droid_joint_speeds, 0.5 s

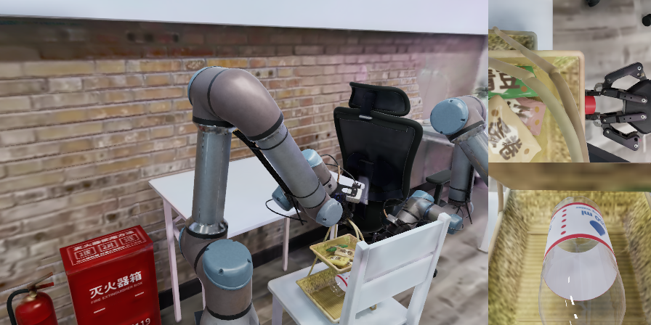R joints 110 -46 141 -194 -46 103, 257 -109 573, -13 69 -71, 98 19 0, 32. L joints 15 -83 136 -179 -98 93, 222 59 783, 0 -59 -81, 16 -80 58, 10. Camera -635 679 1355, 91 -26 -34, -27 -96 0

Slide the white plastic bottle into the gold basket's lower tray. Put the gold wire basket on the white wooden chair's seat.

[0.10, 0.23, -0.15, -0.23, 0.05, 0.18, 1.00, 0.00, 0.00, 0.00, 0.00, 0.00, 0.00, 1.00]
